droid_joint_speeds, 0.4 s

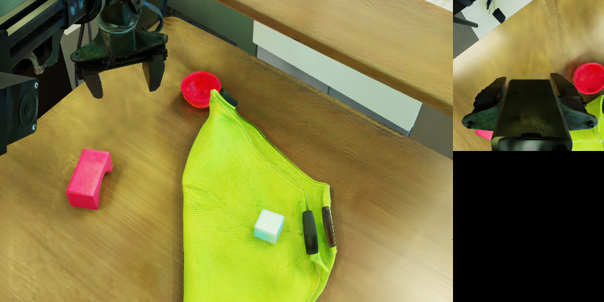R joints 25 39 -16 7 60 -34, 395 206 70, 7 16 -99, 84 -54 -3, 50. Camera 99 -166 555, 47 37 -80, 61 -79 0

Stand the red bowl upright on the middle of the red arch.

[-0.11, 0.42, -0.64, 0.24, 0.15, -0.90, 0.00]
